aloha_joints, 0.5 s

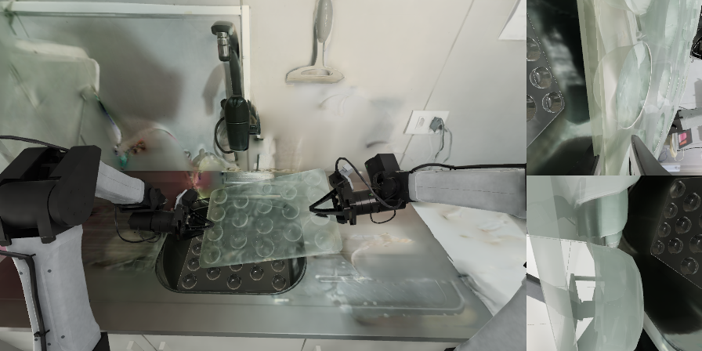R joints 6 96 60 -27 -70 13, 323 -109 302, 6 95 -30, 23 -31 -92, 17. L joints 7 118 65 -48 78 26, 334 172 218, 7 -98 -21, -23 -22 95, 18. Camera -60 17 693, 80 1 -60, 2 -100 1
[0.115, 2.063, 1.135, -0.841, 1.357, 0.451, 0.18, 0.100, 1.682, 1.048, -0.473, -1.225, 0.234, 0.18]

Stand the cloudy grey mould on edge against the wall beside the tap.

[0.113, 2.069, 1.143, -0.861, 1.345, 0.468, 0.36, 0.101, 1.681, 1.044, -0.463, -1.230, 0.241, 0.00]
